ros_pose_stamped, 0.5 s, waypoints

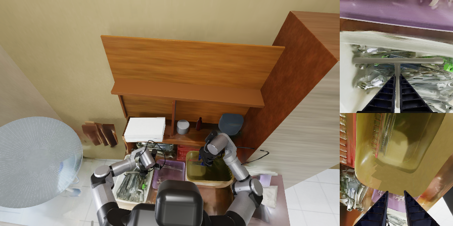R 410 -186 235, 6 13 -99, -94 -33 -10, 30. L 378 213 56, -1 14 -99, -100 -7 0, 9. Camera -45 6 1303, 62 3 -78, 6 -100 2
right_pose: {position: {x: 0.4105, y: -0.1858, z: 0.2348}, orientation: {x: -0.815, y: 0.575, z: 0.013, w: 0.073}}
right_gripper: {position: 0.0298}
left_pose: {position: {x: 0.3778, y: 0.2134, z: 0.0557}, orientation: {x: -0.730, y: 0.680, z: 0.051, w: 0.047}}
left_gripper: {position: 0.0092}

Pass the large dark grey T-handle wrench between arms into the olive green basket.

right_pose: {position: {x: 0.4106, y: -0.1869, z: 0.2345}, orientation: {x: -0.815, y: 0.575, z: 0.012, w: 0.072}}
right_gripper: {position: 0.0297}
left_pose: {position: {x: 0.3696, y: 0.1992, z: 0.0939}, orientation: {x: -0.743, y: 0.666, z: 0.053, w: 0.047}}
left_gripper: {position: 0.0000}
